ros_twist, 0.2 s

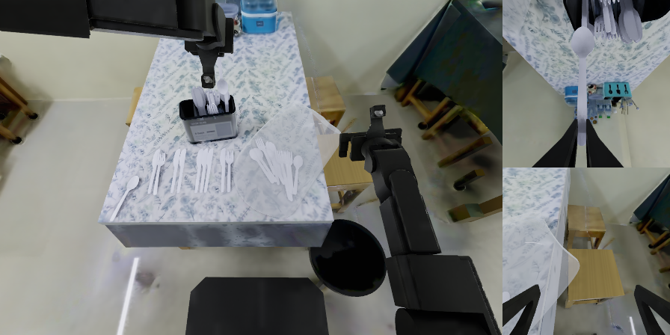R 615 -283 155, 85 -10 -52, -1 -98 17, 99. L 747 113 326, 67 -4 -75, 6 100 0, 8. Base. Camera 218 25 652, 50 0 -86, 1 -100 0

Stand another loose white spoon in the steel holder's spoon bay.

right_twist: {linear: {x: 0.000, y: 0.000, z: 0.000}, angular: {x: 0.00, y: 0.00, z: 0.00}}
right_gripper: {position: 0.099}
left_twist: {linear: {x: -0.001, y: -0.019, z: -0.028}, angular: {x: -0.01, y: 0.02, z: -0.05}}
left_gripper: {position: 0.000}
cmd_vel: {linear: {x: 0.000, y: 0.000}, angular: {z: 0.00}}
